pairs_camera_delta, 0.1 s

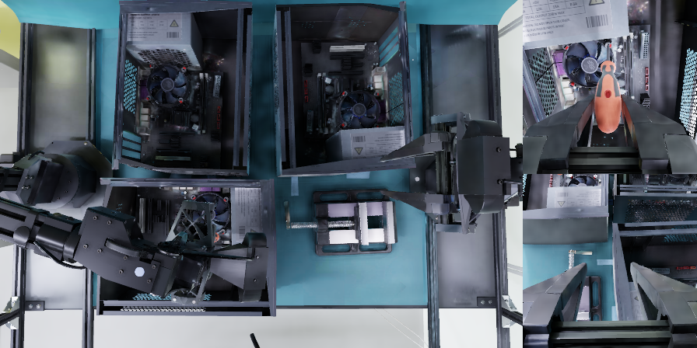R 192 2 476, -72 4 69, -1 -100 5, 42. L -101 123 578, 6 5 100, -11 99 -5, 22. Camera 830, 2 -5 -100

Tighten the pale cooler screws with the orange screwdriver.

R: position x=+0 y=+0 z=+0 rotation rx=+0.0 ry=+0.1 rz=-0.1 grip=+1 | L: position x=-1 y=+0 z=+1 rotation rx=-0.1 ry=+0.0 rz=+0.0 grip=-22
